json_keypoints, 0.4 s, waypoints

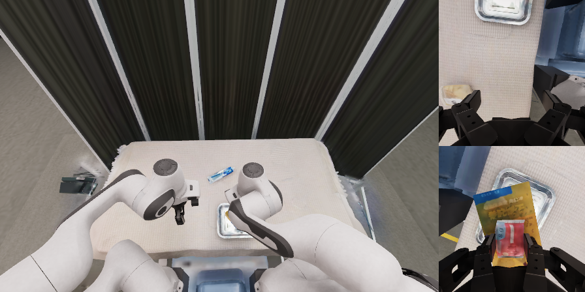R 276 -112 212, 1 0 -100, 90 43 1, 37. L 237 153 278, 0 0 -100, -99 -14 1, 85. Camera -84 -8 1099, 63 1 -78, 1 -100 0
{"right": {"points": [274.9, -111.6, 332.0, 250.3, -124.1, 211.7, 301.9, -99.7, 212.2]}, "left": {"points": [237.4, 153.6, 398.2, 184.8, 146.1, 278.5, 288.8, 160.4, 277.9]}}

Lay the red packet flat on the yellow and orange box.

{"right": {"points": [276.4, -110.9, 324.1, 267.7, -115.9, 204.1, 285.9, -107.3, 204.1]}, "left": {"points": [237.1, 153.7, 398.2, 184.5, 146.2, 278.5, 288.5, 160.4, 277.9]}}
